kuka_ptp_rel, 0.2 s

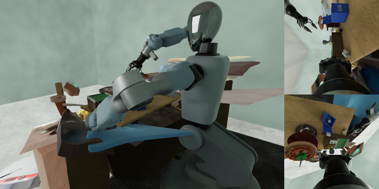R joints -99 -70 95 105 6 3 -46, 504 102 854, 56 33 -75, -13 94 32, 75. L joints 13 -1 49 -96 24 -26 -38, 518 332 698, 77 -63 -3, -2 2 -100, 0. Camera -327 901 1052, 63 -72 -29, -75 -66 -1

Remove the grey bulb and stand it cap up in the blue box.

R: PTP_REL {A1 -0.84, A2 -5.01, A3 -1.67, A4 -3.43, A5 -2.97, A6 -0.83, A7 -1.04}
R: GRIP(74.7)
